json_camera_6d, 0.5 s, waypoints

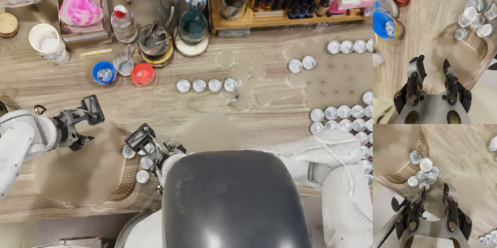R -61 84 1263, -26 -14 95, 73 -67 10, 42. L -265 15 1257, 37 -6 93, 39 91 -10, 43. Camera 1342, 0 -16 -99
{"right": {"position": [-0.061, 0.084, 1.263], "rotation": [-0.629, -0.726, -0.279, 0.732, -0.673, 0.102], "gripper": 0.042}, "left": {"position": [-0.265, 0.015, 1.257], "rotation": [0.841, -0.400, -0.364, 0.391, 0.915, -0.102], "gripper": 0.043}}

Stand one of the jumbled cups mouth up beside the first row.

{"right": {"position": [-0.069, 0.095, 1.272], "rotation": [-0.617, -0.714, -0.332, 0.728, -0.678, 0.104], "gripper": 0.044}, "left": {"position": [-0.287, 0.000, 1.256], "rotation": [0.812, -0.441, -0.382, 0.423, 0.896, -0.135], "gripper": 0.042}}
